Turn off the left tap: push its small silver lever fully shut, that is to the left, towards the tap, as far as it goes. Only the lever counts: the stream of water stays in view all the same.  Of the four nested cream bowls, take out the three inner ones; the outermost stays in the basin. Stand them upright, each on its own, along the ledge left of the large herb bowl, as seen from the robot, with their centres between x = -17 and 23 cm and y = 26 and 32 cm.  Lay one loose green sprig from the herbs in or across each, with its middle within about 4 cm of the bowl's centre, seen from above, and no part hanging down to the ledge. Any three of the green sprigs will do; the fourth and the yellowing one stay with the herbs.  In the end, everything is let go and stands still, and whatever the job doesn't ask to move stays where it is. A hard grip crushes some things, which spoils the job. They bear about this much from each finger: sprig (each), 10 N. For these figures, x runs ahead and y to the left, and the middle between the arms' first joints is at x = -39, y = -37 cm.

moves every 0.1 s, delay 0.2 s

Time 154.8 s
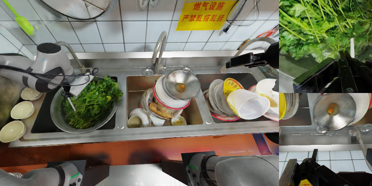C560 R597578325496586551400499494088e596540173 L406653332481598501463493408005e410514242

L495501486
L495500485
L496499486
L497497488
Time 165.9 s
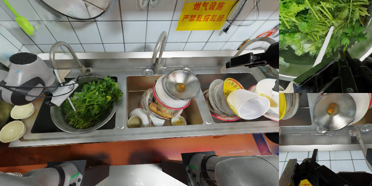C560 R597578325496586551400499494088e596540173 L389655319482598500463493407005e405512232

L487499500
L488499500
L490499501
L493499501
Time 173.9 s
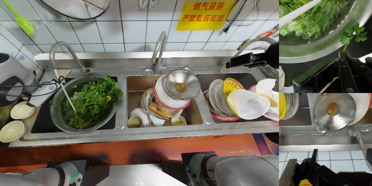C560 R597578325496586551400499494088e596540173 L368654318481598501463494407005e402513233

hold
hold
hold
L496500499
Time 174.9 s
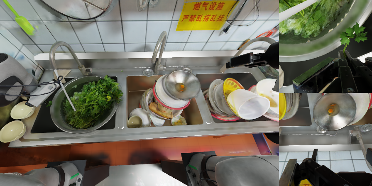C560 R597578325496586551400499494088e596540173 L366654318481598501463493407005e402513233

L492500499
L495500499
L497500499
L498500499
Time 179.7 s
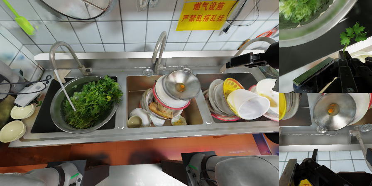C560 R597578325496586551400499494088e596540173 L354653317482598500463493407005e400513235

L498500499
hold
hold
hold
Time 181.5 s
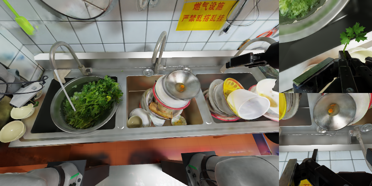C560 R597578325496586551400499494088e596540173 L350653317482598501463494407005e400513236

L495500500
L496500500
L496499500
L497499500
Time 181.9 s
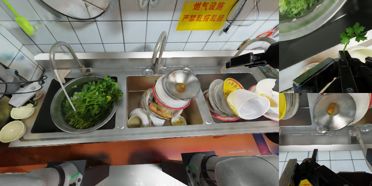C560 R597578325496586551400499494088e596540173 L349653317482598500463493407005e400513237

hold
hold
L503500501
L503500501
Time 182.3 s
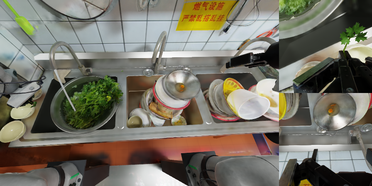C560 R597578325496586551400499494088e596540173 L347653316481598501463494407005e400513237

L502500501
hold
hold
hold
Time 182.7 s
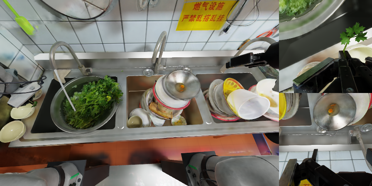C560 R597578325496586551400499494088e596540173 L348653317481598501462494408005e400514237

L496500498
L493500498
L490500497
L489500498
L488500498
L488500498
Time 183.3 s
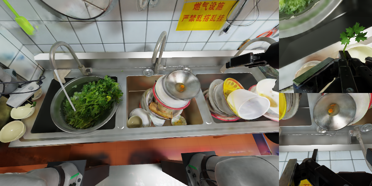C560 R597578325496586551400499494088e596540173 L346653316482598501463494407005e400514237

L489500498
L491501498
L494501499
L496501499
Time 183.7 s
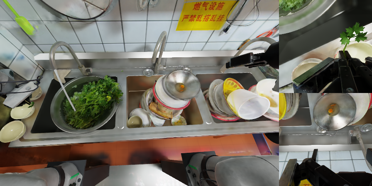C560 R597578325496586551400499494088e596540173 L344652316482598501463494407005e399514237

L497501499
L497500499
L497500499
L497500499
L497500499
hold
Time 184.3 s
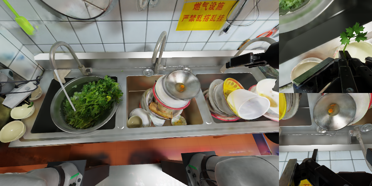C560 R597578325496586551400499494088e596540173 L343653315482598501463494407005e399514238

hold
L502500502
L502500502
hold
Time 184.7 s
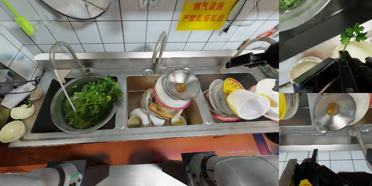C560 R597578325496586551400499494088e596540173 L342653315481598501463494408005e399514238

hold
hold
hold
hold
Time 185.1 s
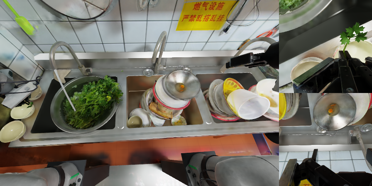C560 R597578325496586551400499494088e596540173 L343653316481598501462494408005e399514238

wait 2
L496500498
L493500497
L490500497
L489500496
L489501497
L489501497
L489501497
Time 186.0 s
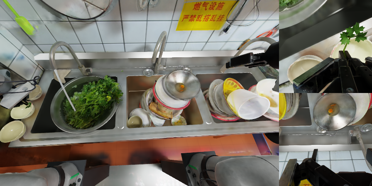C560 R597578325496586551400499494088e596540173 L340652315482598500463494407005e399514238

L492501498
L494501498
L496501499
L497500499
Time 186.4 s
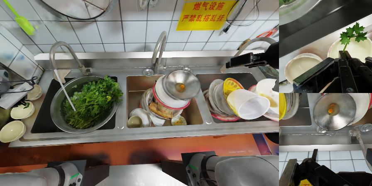C560 R597578325496586551400499494088e596540173 L338653314482598500463493407005e399514239

L497500499
L498500499
hold
hold
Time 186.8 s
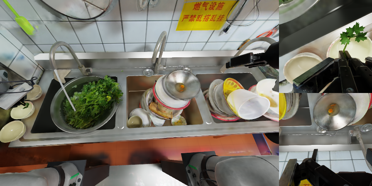C560 R597578325496586551400499494088e596540173 L337653314481598500463493407005e399514239

L502500501
L502500501
L502500501
hold
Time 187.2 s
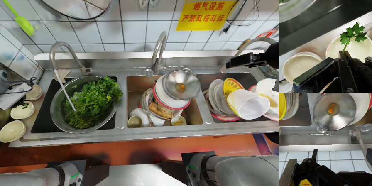C560 R597578325496586551400499494088e596540173 L337653314481598501462494408005e399514239

hold
L496501498
L493501497
L490501496
L489500497
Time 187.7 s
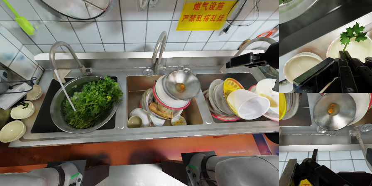C560 R597578325496586551400499494088e596540173 L337653314482598501463494408005e399514239

L488500497
L488500497
L488500497
L491500498
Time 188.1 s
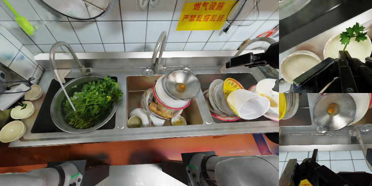C560 R597578325496586551400499494088e596540173 L335653313482598501463494407005e398514240

L493500499
L495500499
L496500499
L496500499
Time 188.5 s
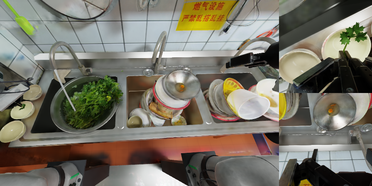C560 R597578325496586551400499494088e596540173 L333653313482598501463494407005e398514240

L496500499
L496500499
L498500500
hold
hold
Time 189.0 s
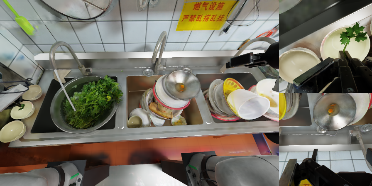C560 R597578325496586551400499494088e596540173 L332653312482598501463494407005e398514241

L502500501
hold
hold
hold
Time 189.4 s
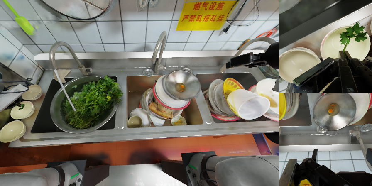C560 R597578325496586551400499494088e596540173 L332653312481598501462494408005e398515241

L496500498
L493501498
L490501497
L489501497
L489501497
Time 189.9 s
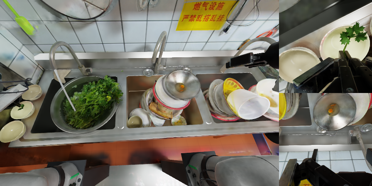C560 R597578325496586551400499494088e596540173 L331653312482598501463494407005e398515241

L489501497
L490501497
L493501498
L495500499
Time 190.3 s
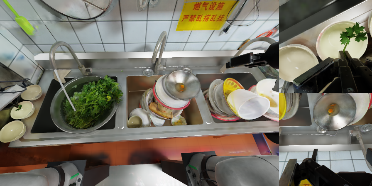C560 R597578325496586551400499494088e596540173 L329653311482598501463494407005e398515242

L497500500
hold
hold
hold
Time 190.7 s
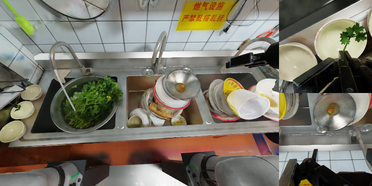C560 R597578325496586551400499494088e596540173 L327654311482598500463493407005e397515243

L498503499
L498506499
L497508498
L498507498
L499504498
